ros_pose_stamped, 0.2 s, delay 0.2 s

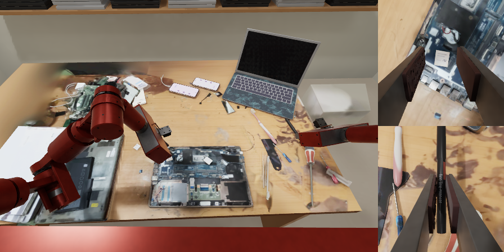R 504 -410 63, 57 12 -82, 21 -98 0, 9. L 434 76 74, 16 -30 -94, -88 -47 0, 33. Base. Head 0 52. Camera 113 0 605, 63 0 -78, 0 -100 0
right_pose: {position: {x: 0.5038, y: -0.4103, z: 0.0630}, orientation: {x: -0.948, y: -0.098, z: -0.302, w: 0.033}}
right_gripper: {position: 0.0089}
left_pose: {position: {x: 0.4338, y: 0.0757, z: 0.0744}, orientation: {x: 0.845, y: -0.507, z: 0.147, w: 0.088}}
left_gripper: {position: 0.0332}
base: {forward: 0.0000, left: 0.0000, turn_left: 0.000}
head: {pan: 0.000, tilt: 0.905}

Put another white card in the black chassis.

right_pose: {position: {x: 0.5039, y: -0.4103, z: 0.0631}, orientation: {x: -0.948, y: -0.098, z: -0.302, w: 0.033}}
right_gripper: {position: 0.0000}
left_pose: {position: {x: 0.4689, y: 0.1394, z: 0.0580}, orientation: {x: 0.906, y: -0.387, z: 0.159, w: 0.066}}
left_gripper: {position: 0.0330}
base: {forward: 0.0000, left: 0.0001, turn_left: 0.000}
